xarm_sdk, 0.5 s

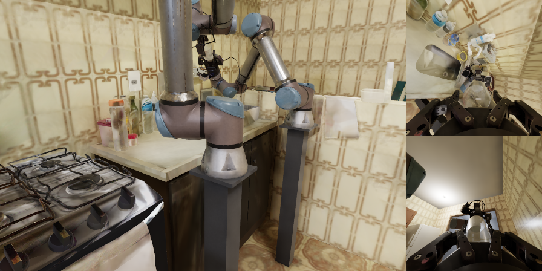R 424 -95 603, -32 75 58, 92 38 1, 57. L 410 -53 623, 30 -76 -58, 22 -54 81, 87. Camera -404 1016 546, 59 -76 -28, -79 -61 0
right.set_servo_cartesian([424.3, -94.7, 603.3, 1.0, -54.7, -68.3])
right.set_gripper_position(552)
left.set_servo_cartesian([409.6, -53.0, 623.3, 125.5, 0.3, 22.0])
left.set_gripper_position(845)

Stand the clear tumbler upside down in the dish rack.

right.set_servo_cartesian([424.4, -94.8, 603.1, 1.1, -54.8, -68.3])
right.set_gripper_position(162)
left.set_servo_cartesian([391.6, -7.4, 666.1, 125.4, 0.4, 22.0])
left.set_gripper_position(850)
